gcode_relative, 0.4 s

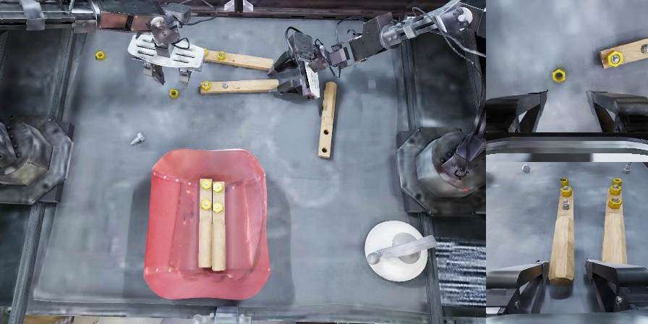R 219 -88 21, -10 84 -53, 99 10 -2, 40. L 181 141 73, -1 0 -100, -19 -98 0, 43. Camera -246 -27 831, 30 1 -95, 3 -100 0

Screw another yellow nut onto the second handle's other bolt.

T1 G91 G1 X-2.7 Y-0.7 Z0.3 A0.2 B-0.1 C0.0 S39.1
T2 G91 G1 X-0.8 Y9.9 Z-14.5 A0.3 B0.1 C-0.5 S44.0
